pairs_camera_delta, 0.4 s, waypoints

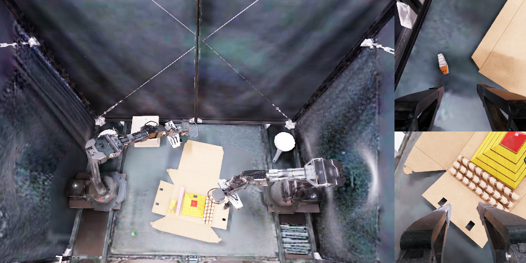R 117 354 1083, -42 72 55, -47 -70 54, 31. L -107 36 1316, 34 20 92, 35 88 -31, 46. Camera 1250, 2 -43 -90

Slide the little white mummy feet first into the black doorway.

R: position x=+1 y=+0 z=-1 rotation rx=+0.1 ry=+0.1 rz=+0.0 grip=+1 | L: position x=+15 y=-35 z=+32 rotation rx=+0.4 ry=-1.0 rz=-18.1 grip=-1
